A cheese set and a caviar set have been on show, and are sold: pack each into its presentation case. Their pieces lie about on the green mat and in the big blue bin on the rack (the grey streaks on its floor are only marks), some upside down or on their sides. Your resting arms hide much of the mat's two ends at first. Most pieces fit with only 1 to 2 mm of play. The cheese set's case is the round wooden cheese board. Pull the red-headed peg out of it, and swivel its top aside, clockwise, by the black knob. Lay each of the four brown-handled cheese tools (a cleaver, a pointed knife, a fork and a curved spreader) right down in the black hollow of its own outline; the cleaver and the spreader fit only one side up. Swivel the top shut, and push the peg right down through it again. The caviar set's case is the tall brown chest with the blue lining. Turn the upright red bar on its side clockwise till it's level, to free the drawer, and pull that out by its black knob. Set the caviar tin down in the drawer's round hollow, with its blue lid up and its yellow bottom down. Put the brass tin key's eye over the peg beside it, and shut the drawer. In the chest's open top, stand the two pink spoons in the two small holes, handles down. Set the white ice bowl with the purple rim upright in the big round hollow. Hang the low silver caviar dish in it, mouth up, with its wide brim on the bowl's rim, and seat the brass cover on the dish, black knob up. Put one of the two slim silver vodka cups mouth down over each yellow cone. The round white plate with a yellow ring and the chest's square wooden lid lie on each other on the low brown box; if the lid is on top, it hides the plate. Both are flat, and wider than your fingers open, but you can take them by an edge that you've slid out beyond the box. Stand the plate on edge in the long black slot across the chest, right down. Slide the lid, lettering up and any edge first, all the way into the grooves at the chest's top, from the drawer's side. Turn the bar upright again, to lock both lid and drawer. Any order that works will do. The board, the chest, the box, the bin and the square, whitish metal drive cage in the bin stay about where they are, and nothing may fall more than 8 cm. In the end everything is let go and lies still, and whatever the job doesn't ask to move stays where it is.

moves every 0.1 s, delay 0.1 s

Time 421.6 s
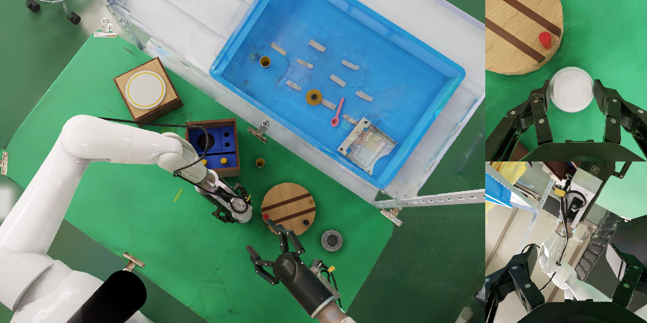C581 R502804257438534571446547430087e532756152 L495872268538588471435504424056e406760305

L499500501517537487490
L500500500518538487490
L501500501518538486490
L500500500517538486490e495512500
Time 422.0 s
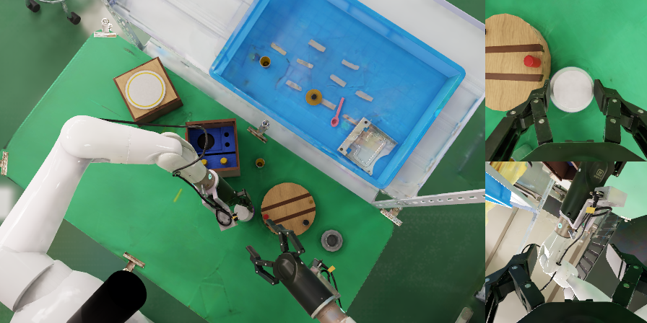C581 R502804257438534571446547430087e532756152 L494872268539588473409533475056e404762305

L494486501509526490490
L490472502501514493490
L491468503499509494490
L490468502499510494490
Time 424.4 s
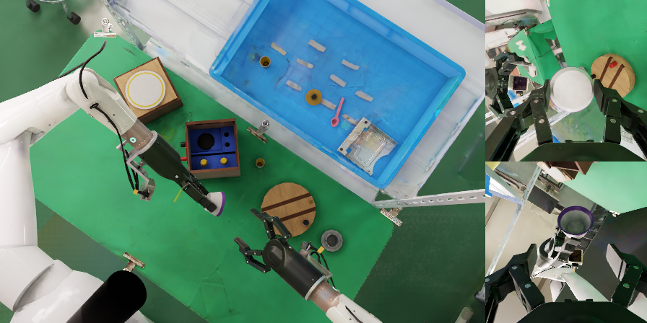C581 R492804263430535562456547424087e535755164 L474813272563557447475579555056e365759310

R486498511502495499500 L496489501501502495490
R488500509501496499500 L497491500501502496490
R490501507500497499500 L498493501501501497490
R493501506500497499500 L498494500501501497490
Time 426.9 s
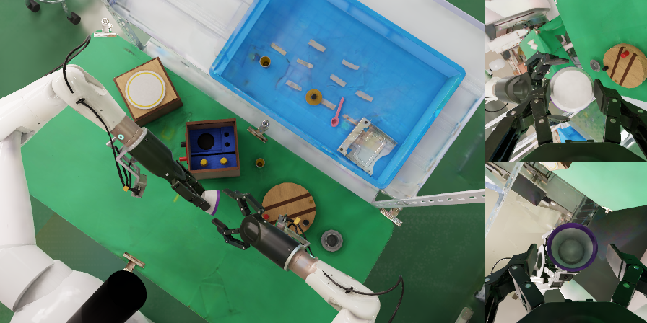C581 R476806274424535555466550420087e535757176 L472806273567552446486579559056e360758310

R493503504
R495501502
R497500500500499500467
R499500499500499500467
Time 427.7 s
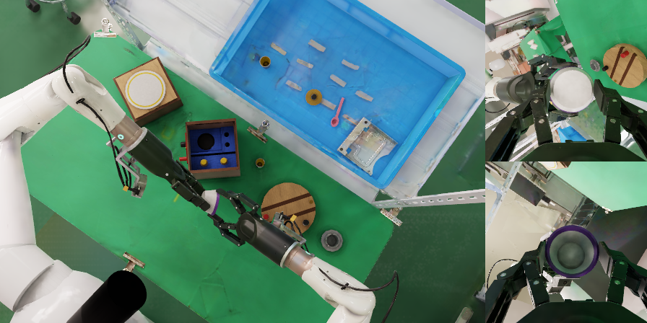C581 R474807275424535554466550420067e535757177 L472806273567552446486579559056e360758310

R500499500
hold
hold
hold
L500501500500500499523
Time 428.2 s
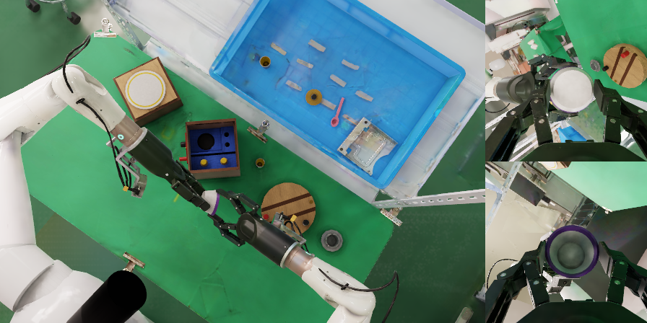C581 R474807275424535554466550420067e535757176 L472806273567552446486580559056e360758310

L500501500500500499523
L499501500500500500519
L500500500500501500505
hold
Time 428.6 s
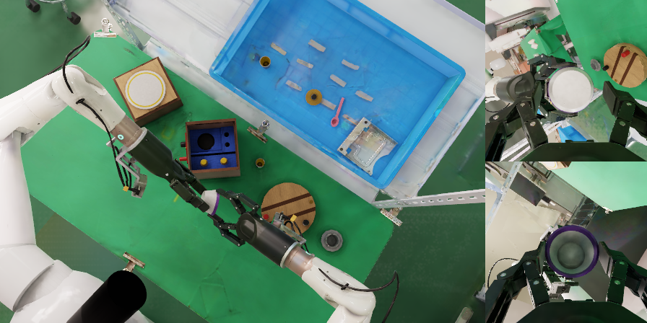C581 R474807275424535554466550420067e535757176 L472806273567551446486580559077e360758310

hold
hold
L495496503
L490492508
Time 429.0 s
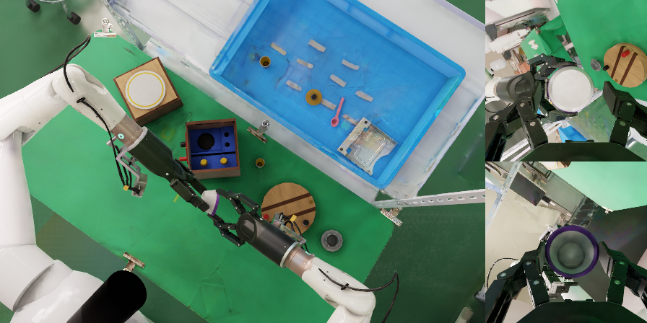C581 R474807275424535554466550420067e535757176 L472806273567551446487580559078e360758310

L484486516
L479482521
L486488514
L496495505e496494500
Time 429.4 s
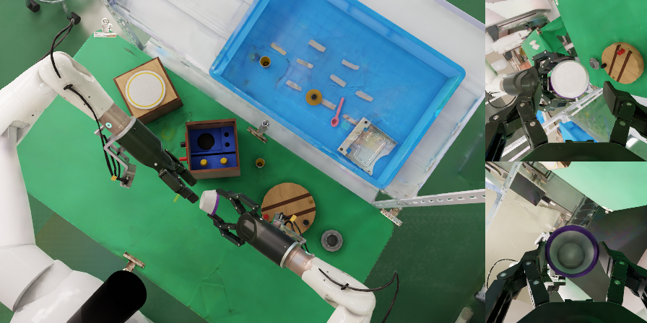C581 R474807275424535554466550420067e535757176 L465801279567551446487580559078e359755310

hold
L500500502
hold
hold
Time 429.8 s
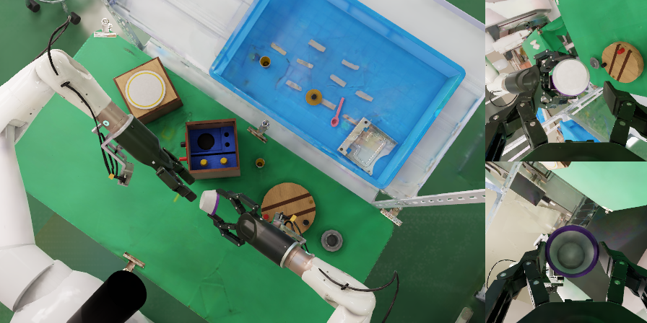C581 R474807275424535554466550420067e535757176 L465800279567551446487580559078e358753310

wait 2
R500500500517492489490
R500500500533485477490
R499502500537483474490
R499503499537483473490
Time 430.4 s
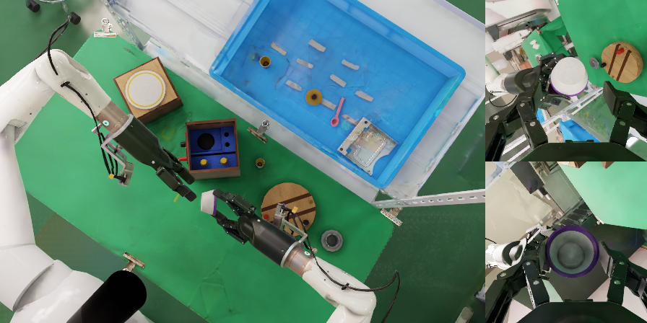C581 R474806276423534554491578438067e535759177 L465800279567551446487580559078e358753310

R500503500537483473490 Le497492500
R501502500537483473490 Le496491500
R500502500536484474490 L493507509500495507500
R499502500537483474490 L484516518499491514500
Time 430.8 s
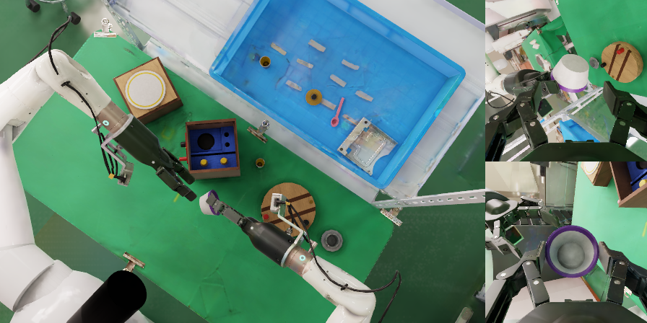C581 R475806276423534554537593494067e535761177 L464800280566552447484580558078e357751310

R499510513522489479490 L482518520499491515500
R495517525508495485490 L482518517499492514500
R494513526504496489490 L486513512500494510500
R494514526504496488490 L486513512500493510500
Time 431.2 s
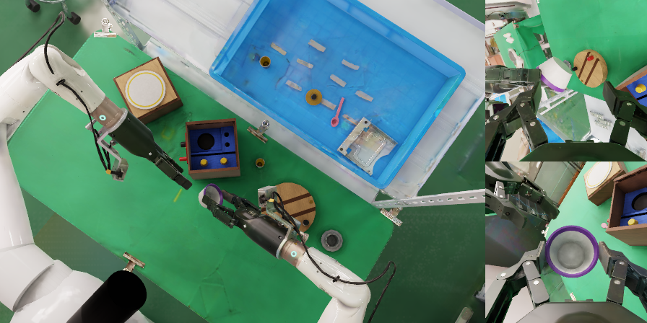C581 R474810282425540553559577525067e534762180 L458807287562564454462575553078e356746309

R494516531505496486490 L483516515499492512500e498481498
R494512526505497489490 L486513513500494510500e500481499
R494513526505496488490 L488512513500492510500
R494517529505496486490 L486515515499491511500
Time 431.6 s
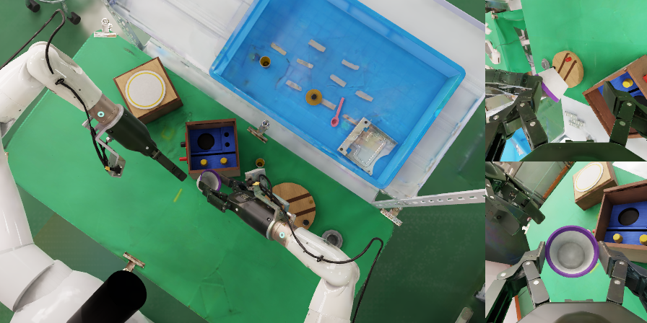C581 R472816292430550552570564533067e533760189 L452812293556572460445569547078e356741309

R494511526505496489490 L487513513500493509500
R494512525505496489490 L486513513500492510500
R495516530506496486490 L483516515500491512500
R493512525505497489490 L486514512500493509500e502484498
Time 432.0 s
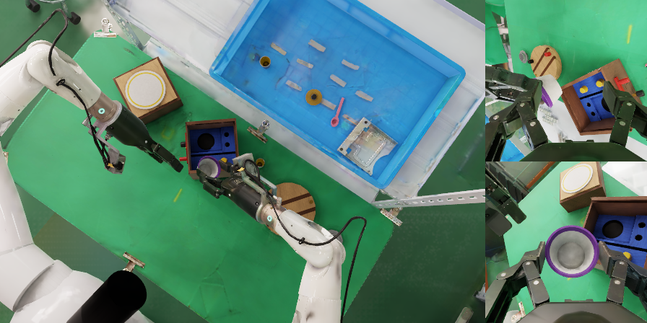C581 R470822303437558552578548540067e531759197 L446817299550580466429560538078e356738309

R493511525505496489490 L486513512500492509500e501484497
R494516529506496486490 L484515516500489511500
R494511525506496489490 L486513513500492508500
R493511524506496489490 L486513514501492508500
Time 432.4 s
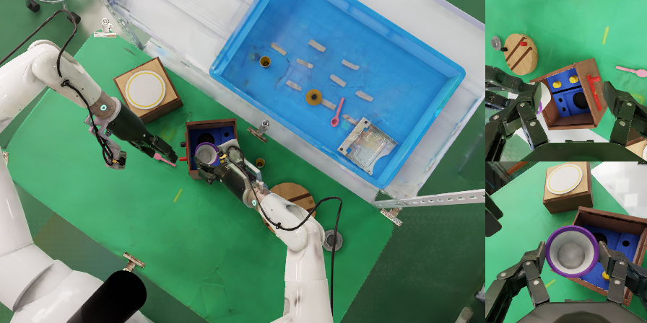C581 R467828313445564554582531547067e528757206 L440823304542586471417549527078e358734308

R495515530507497486490 L482516518501489511500
R493510524506497489490 L486513513501492508500
R493513522505496490490 L486513514501492508500
R495521524506497489490 L482516517501489510500e507486498
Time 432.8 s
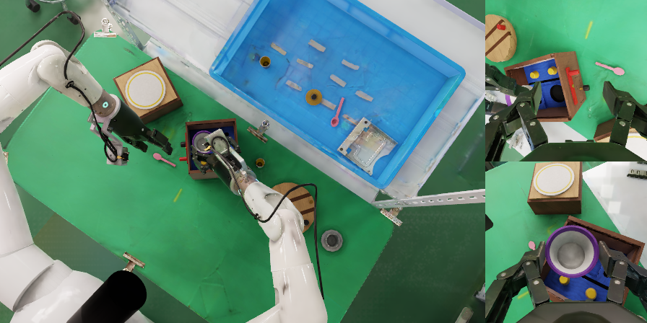C581 R466833322453568557584514553067e525756212 L435828310535591477409539515078e359732308

R493519520505497491490 L485514515501491508500e507486498
R494523510503498495490 L486512514501491507500
R498527506 L484514516502490508500
R499529501 L484513516502491508500
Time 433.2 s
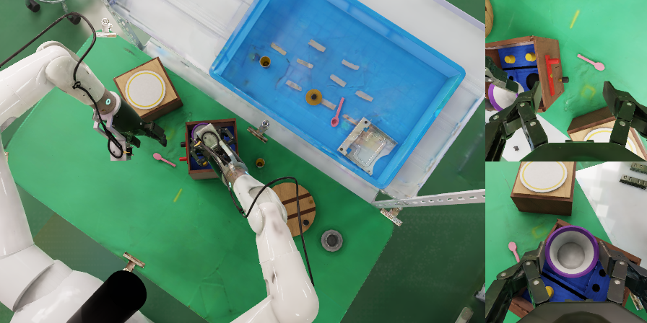C581 R464842329459569559583502556067e522759217 L429834316527595483404527502078e362729308

R498516501 L490507508501496504500
R498513501 L491506507501497503500
R500513502 L490508508501495504500
R500514500 L490508508501495504500
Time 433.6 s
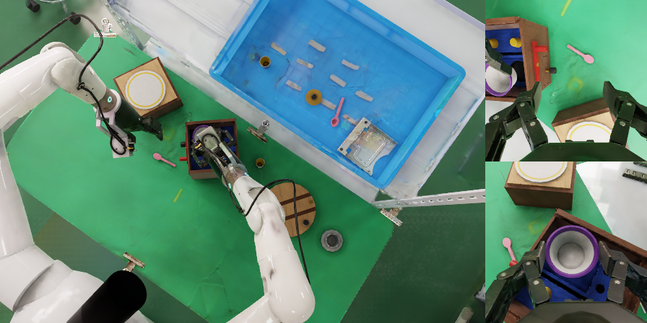C581 R464849329459569559583502556067e520764217 L425837320522597486402521494078e363728308

R499510501 L492507506501497503500
R498508501 L492506505501497503500e504492498
R498508501 L492505504501497503500e505491498
R499508501 L494503504501497502500
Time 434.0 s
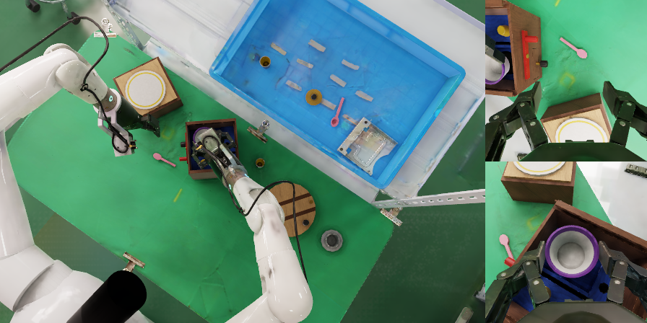C581 R464853329459569559583502556067e520767217 L423839322518598489402517489078e365728308

R500508501 L493504505500498502500
R500507501 L493504505500498502500
R499504501 L494503502
R499501501 L495501500
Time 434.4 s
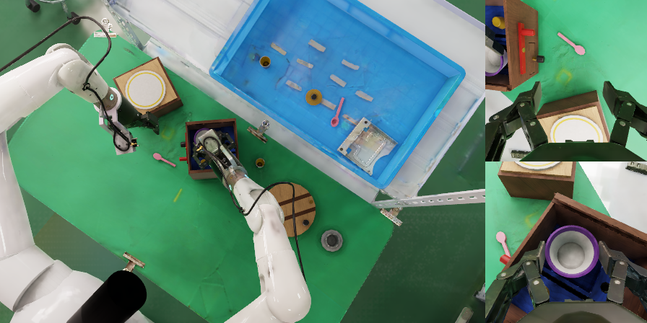C581 R464856329459569559583502556067e519769217 L422840324517598490402515486078e366727308

R499499502 L496501500
R499499502 L496501500
L496501501
L496501501
hold
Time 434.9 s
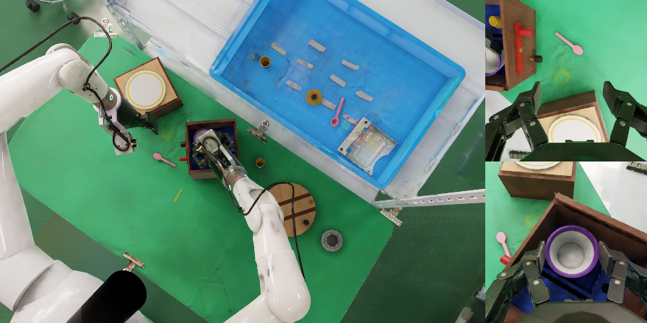C581 R464856329459569559583502556067e519769217 L421841323516598490402514485078e366727308

hold
hold
hold
R501503500500499500490
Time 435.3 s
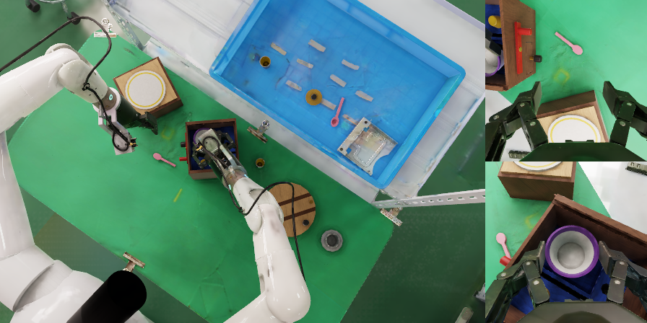C581 R464856329459569559583502556067e519769218 L421841324516598490402514485078e366727308

R501506500
R500507498499499500490
R498507498
R499507499
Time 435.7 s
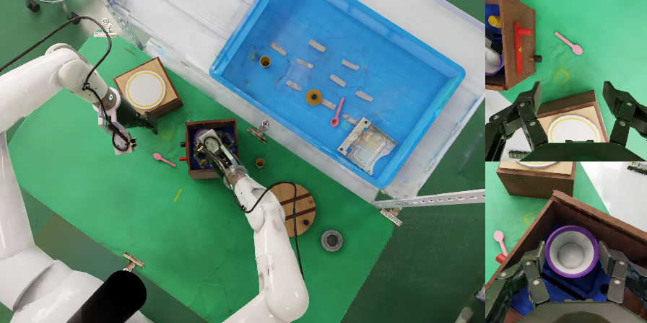C581 R465858329458569559582501557067e518771218 L421841324516598490402514485078e366727308

R499507499
R500505500
R499504500
R499504500
